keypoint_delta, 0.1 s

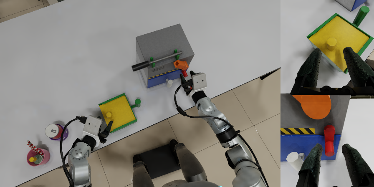R 186 771 315, -29 31 91, 95 0 31, 34. L -135 768 125, 28 63 72, 93 0 -36, 37. Camera 869, 0 96 29, 100 0 0

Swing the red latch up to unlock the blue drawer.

R495500498491499496498499502 L500500500496500502504500498
